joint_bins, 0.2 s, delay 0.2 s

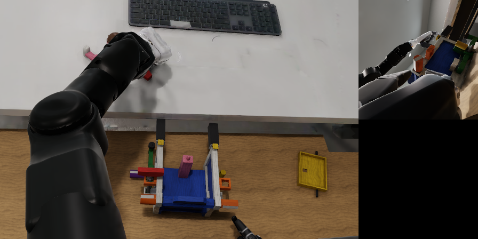R joints 9 -12 35 7 79 -5 -4, 304 -41 -43, 73 49 47, 55 0 -84, 23, tips -22 92 166, -23 137 174, -27 102 120, -46 104 116, -64 103 111. L joints -68 18 -63 57 49 -13 -11, 634 155 26, 22 16 -96, 78 -62 8, 43, tips -6 85 166, -5 146 176, 7 99 121, 26 105 118, 44 109 116. Camera 8 192 713, 57 -13 -81, -2 -99 14

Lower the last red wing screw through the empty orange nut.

128 128 128 128 128 128 128 76 128 128 128 128 128 128 128 128 128 128 128 128 128 128 128 126 125 116 140 119 127 138 109 128 128 128 128 128 128 128 128 128 128 128 128 128 128 128
